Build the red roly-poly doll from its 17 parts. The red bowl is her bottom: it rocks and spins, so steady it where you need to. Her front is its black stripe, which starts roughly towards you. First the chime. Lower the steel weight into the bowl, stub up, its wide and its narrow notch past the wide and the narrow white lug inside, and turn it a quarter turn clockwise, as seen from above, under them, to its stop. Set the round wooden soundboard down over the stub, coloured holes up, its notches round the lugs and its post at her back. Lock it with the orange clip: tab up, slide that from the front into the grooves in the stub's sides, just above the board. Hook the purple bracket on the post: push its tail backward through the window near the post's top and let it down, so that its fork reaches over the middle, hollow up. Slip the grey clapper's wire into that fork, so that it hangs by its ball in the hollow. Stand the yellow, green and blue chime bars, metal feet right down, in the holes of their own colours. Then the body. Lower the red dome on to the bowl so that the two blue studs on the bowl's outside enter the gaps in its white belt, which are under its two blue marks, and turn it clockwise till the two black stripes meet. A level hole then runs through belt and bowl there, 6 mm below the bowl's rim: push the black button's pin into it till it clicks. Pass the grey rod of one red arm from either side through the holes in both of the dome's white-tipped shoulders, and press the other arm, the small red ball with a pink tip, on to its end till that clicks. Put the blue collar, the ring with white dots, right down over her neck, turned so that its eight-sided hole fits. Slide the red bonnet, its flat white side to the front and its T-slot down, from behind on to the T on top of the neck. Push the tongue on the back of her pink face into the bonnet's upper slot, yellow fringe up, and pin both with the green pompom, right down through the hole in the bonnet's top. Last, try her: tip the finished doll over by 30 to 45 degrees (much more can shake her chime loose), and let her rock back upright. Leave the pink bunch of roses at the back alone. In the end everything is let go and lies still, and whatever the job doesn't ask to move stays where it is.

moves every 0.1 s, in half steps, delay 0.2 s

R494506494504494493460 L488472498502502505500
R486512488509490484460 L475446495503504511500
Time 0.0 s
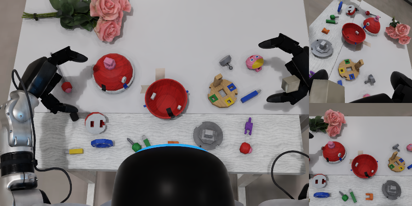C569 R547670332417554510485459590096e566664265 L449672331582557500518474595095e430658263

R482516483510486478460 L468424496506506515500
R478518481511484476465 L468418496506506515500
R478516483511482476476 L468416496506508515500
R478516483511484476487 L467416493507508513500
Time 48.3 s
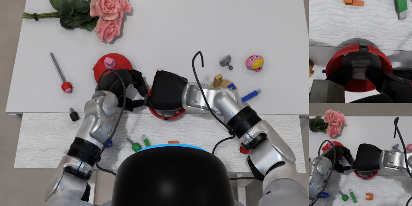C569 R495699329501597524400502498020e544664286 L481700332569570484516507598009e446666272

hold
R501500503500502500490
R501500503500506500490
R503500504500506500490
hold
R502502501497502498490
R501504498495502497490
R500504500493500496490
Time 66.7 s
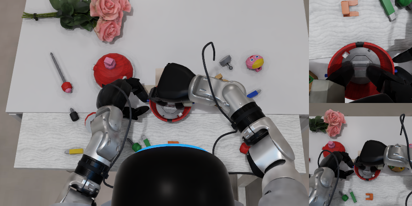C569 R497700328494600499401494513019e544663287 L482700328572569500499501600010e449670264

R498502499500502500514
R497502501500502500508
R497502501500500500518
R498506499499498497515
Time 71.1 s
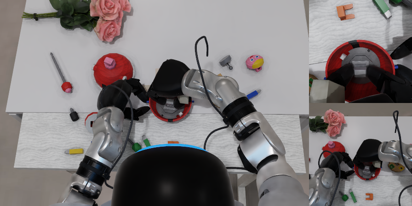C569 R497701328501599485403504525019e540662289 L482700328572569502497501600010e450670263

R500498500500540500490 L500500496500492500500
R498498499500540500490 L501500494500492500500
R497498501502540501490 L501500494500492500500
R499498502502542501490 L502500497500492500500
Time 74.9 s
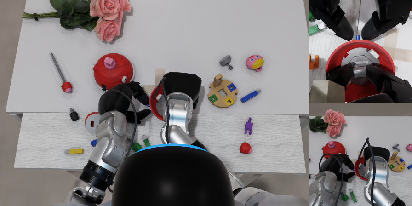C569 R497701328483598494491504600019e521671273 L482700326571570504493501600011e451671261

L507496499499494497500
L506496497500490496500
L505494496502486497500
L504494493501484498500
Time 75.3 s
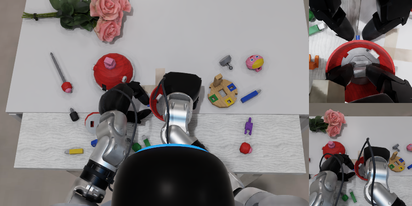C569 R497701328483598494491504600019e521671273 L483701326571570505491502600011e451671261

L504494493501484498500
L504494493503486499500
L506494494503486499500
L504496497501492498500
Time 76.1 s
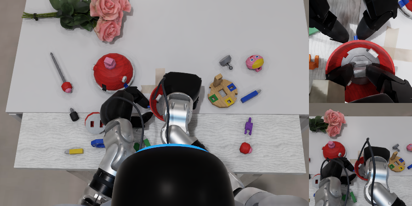C569 R497701328483598494491504600019e521671273 L483701324570569516477501597011e456672258

hold
L503498502
L503498502
hold
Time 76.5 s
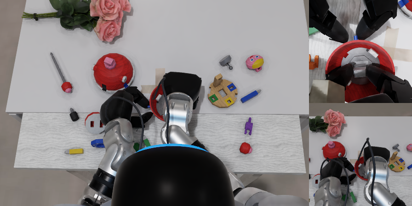C569 R497701328483598494491504600019e521671273 L483701324570569516477501597011e455672258

hold
R498502499 L500498504500508500500
L496498507502516501500
R498502499500500500514 L497498510500522500500
R498502499 L496498511500524500500
R497502496497498501518 L497498510500518500500
R499504497497500501513 L496502507498514499500
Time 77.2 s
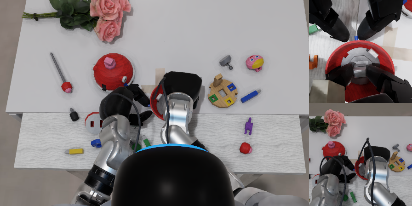C569 R497700329483599495492503600019e521671273 L483700325571570509487501599011e453672260

R502496497498500499511e513500510 L495504504498510499500
R504488497498500499508e516500513 L494504506498510499500
R502478497499500502507 L496504507498512499500
R497470496499500502506 L495504509498514499500
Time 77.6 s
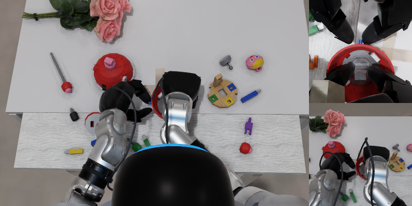C569 R497700329484599495491503600027e522670274 L483699327572569502496500600011e450670263

R504464500500502500506 L494504510497516501500
R511460501501502498506 L494504510497518501500
R521468503503492499505e538498521 L496504511499520502500
R528474504503482499505e553502520 L496504511500520500500
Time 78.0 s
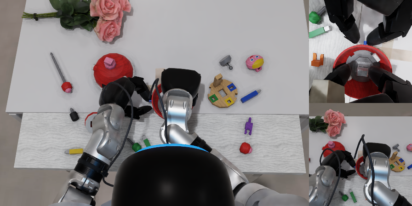C569 R496695328483598494490505599028e524670276 L483700328572569495507501600011e448669265

R527480501499474502505 L494504510498518499500
R521482500498470503505 L495504509498516499500
R521482503498472503505 L491502504498506499500
R522482505498476503505 L487500502
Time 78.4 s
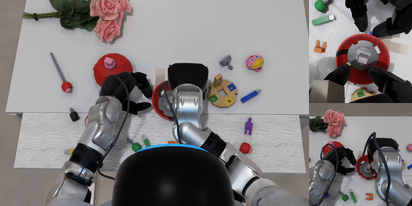C569 R501691329486599494480503598028e532670278 L483700330570570486519500598011e447667269

R520484505498482503505 L485498503498494499500
R520486505499486502505 L482494504
R519488506499488502505 L478490506500494500500
R519488506501490503505 L475490509500494500500
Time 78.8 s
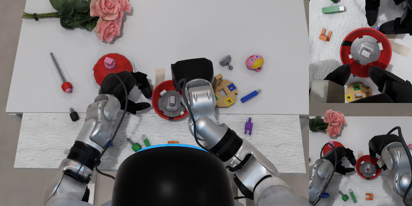C569 R504688329487599491465504594028e538670279 L483700330570570483522501598011e446667270

R519488506501490503505 L475490509500492500500
R517488507501492503505 L476492510500492500500
R513492505501498503505 L482494508500492500500
R510494506501502503505 L483498506499494502500
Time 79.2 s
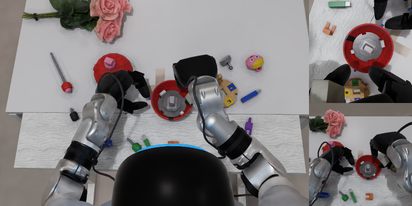C569 R506687329488599490457504590028e542669280 L481698330570569483522501598011e445666270

R508494507501504503505 L484498507500494500500
R510496506499504502505 L485498506500494500500
R510498506499504502505 L485498506500494500500
R507498504499502502505 L488500505
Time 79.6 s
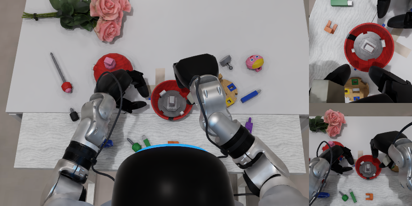C569 R506687329488599489456504590028e542669280 L481698331570569484522501598011e444666270

R505498503500502500505 L491500504
R502500501500500500505 L495500502
R502500501500500500505
R502500501500500500505
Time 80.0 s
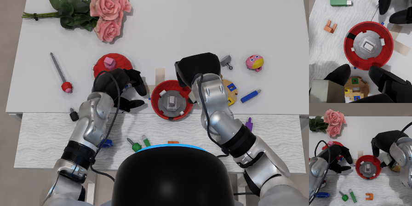C569 R507686330486598489457504590028e543669280 L480698331571569485520501598011e444666270

R500500500500500500505
R500500500500500500505
R500500500500500500505
R510496508498498508495 L483478497508504502500
R520494513493496517495 L463454496515508506500
R522492514492494518500 L465446497518510505500
R532500520493494517500 L469438499515510502500
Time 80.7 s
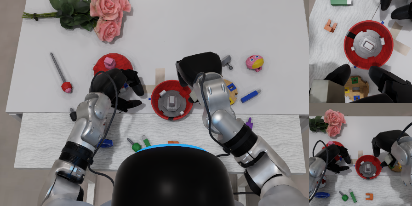C569 R508686330484598488456504590028e544668280 L477696331569571486520500598011e443665269

R543508529496494516500 L465434497512508500500
R550512533494496515500 L458432497509506500500
R549514534493496517500 L460430498509506500500
R551518535493496517500 L458428497509506500500
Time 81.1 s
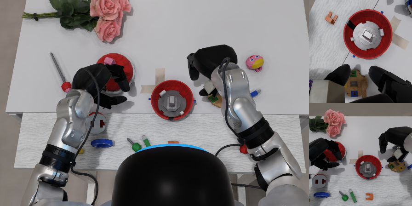C569 R515687334477596484453503588028e548667281 L469687330567574488524493597011e436662267

R550520533494496515500 L458432497509504500500
R531514518496498511500 L456430496509504500500
R512506507499498506500 L454428497509504500500
L454430497509504500500
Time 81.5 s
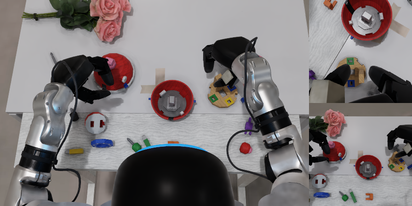C569 R523690340470593480451503587028e552664283 L462676330566575489527490596011e430658266

L454430497509504500500
R503496502 L451430498509504500500
R503496502 L453432499508504502500
L450430499509504500500
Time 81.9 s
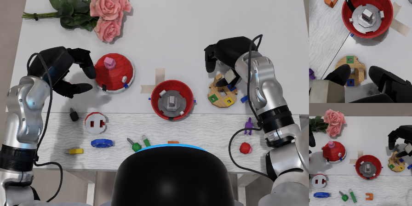C569 R524690340469593480450502587028e552663283 L454664329564576491530486594011e426653265

L448428499509504500500
L450430499509502500500
L451430498511504501500
L451430498511504501500
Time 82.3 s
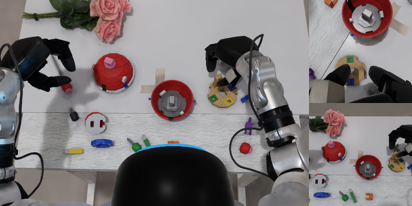C569 R524690340468593480450502587028e553663284 L446653328563577492533483593011e423647266

L451434498511504501500
L464454498507502499500
L471462498505502498500
L474464497505502498500
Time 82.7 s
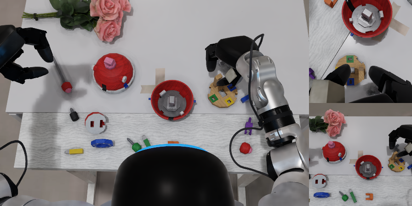C569 R524690341468593480450502587028e553663284 L439643328561579494536480591011e421642267

L473462499506502501500
L476470498
L480474498504500500500
L483478497
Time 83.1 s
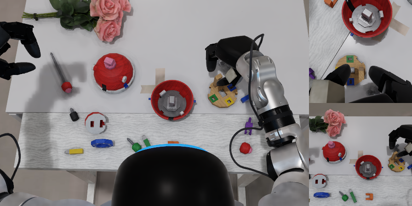C569 R524690341468593480450502587028e553663284 L435638328561579494537478590011e420639268

L485478498504500500500
L485478498
L485478498504500500500
L488482498
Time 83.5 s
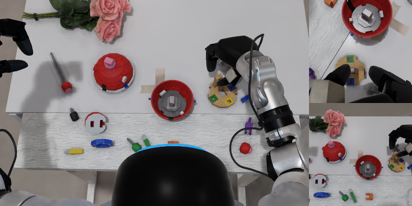C569 R524690341468593480450502587028e553663284 L433635328560579495538477590011e420637269

L492488498
L494490499
L496490500
L496490500
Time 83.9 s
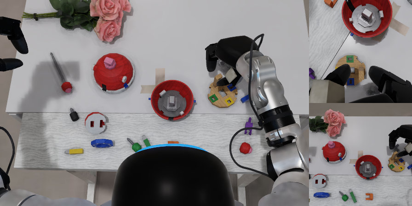C569 R524690341468593480450502587028e553663284 L431634328560580495538477589011e420636270

L497492498
L498494499
L498496499
hold
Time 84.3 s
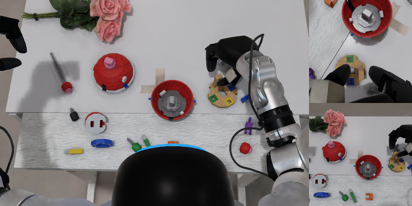C569 R524690341468593480450502587028e553663284 L431633327560580496538476589011e420636270

hold
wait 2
R510510508497498505500
R516518511494496510500
R522522514493496512500
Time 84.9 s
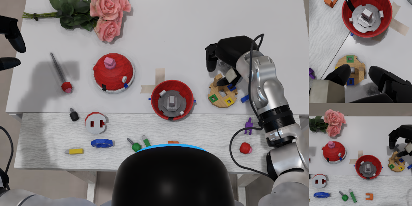C569 R524690341468593480450502587028e553663284 L431632327561580496538475589011e420635270

R514516508495498509500
R506516501496498507500
R502516501498498508500
R499518502498498508500
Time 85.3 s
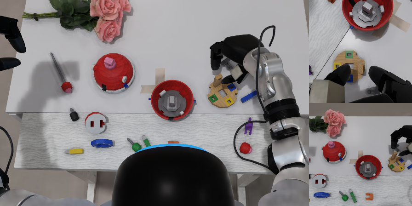C569 R527693343464590476449502586028e553660286 L431633327561580496538475589011e420635270

R497516501498500508500
R495516497498500508500
R492514498499498506500
R490512497499498506500
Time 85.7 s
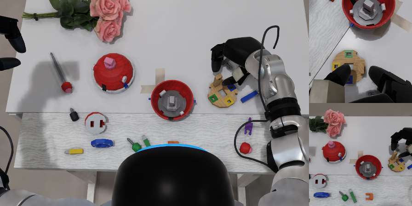C569 R528695343461588475448501586028e552659287 L431633327561580496538475589011e420635270

R492506498
R494502499
R496502500
R496502500
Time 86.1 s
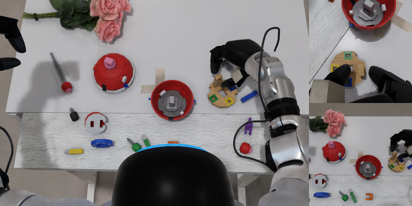C569 R527697342459587474448500585028e552659288 L431633327561580496538475589011e420635270

R496500500
hold
hold
hold
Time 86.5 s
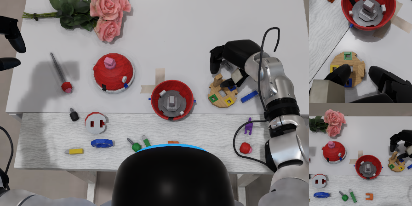C569 R527697342458587474448500585028e552659288 L431633327561580496538475589011e420635270

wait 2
R500500500500500500473
R500500500500500500473
R500500500500500500483
R500500500500500500495
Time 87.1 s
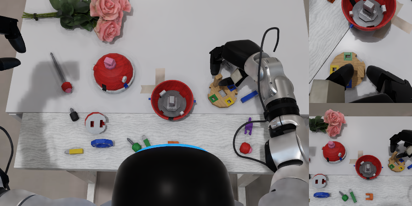C569 R527697342458587474448500585014e552659288 L431633327561580496538475589011e420635270

R500500500500500500495
R500500500500500500495
R498482499500508500495
R497464498500516500495
R485436498502526501495
R478418499502534501495
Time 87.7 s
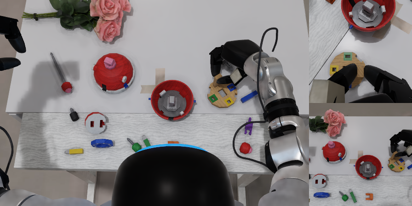C569 R526696342458587474449501586009e552660287 L431633327561580496538475589011e420635270

R457412492502536501495
R442414486500538500495
R432438483499536497495
R432458483499536497495
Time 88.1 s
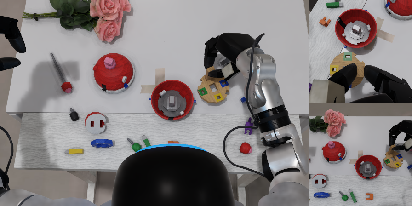C569 R519683341452586482464500593008e549664284 L431633327561580496538475589011e420635270

R443474487500530496495
R450494488500530496495
R458510488501530494495
R462518490500528496495
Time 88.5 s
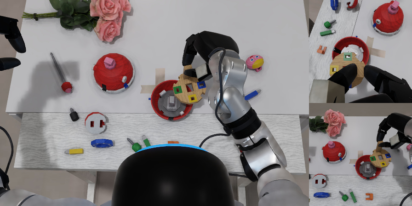C569 R506675338449585490481500598008e540665286 L431633327561580496538475589011e420635270

R480518495501522494495
R492524498501520494495
R498526499501516494495
R499528497500514496495
